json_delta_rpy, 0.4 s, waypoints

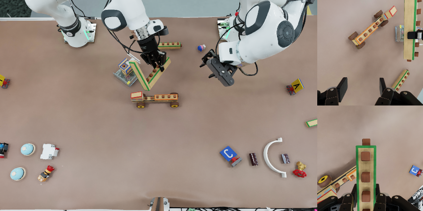R 379 19 251, 38 34 -86, 36 81 47, 32. L 420 232 302, -21 -41 -89, -59 -67 45, 59. Camera 861 37 1038, -35 -2 -94, -1 100 -2

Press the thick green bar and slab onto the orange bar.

{"right": {"position": {"x": 8.3, "y": 12.5, "z": -2.9}, "rotation": {"roll": -0.3, "pitch": 7.7, "yaw": -9.0}, "grip": 0.00}, "left": {"position": {"x": -13.2, "y": 68.0, "z": 2.6}, "rotation": {"roll": 6.1, "pitch": -3.4, "yaw": 0.0}, "grip": 0.67}}
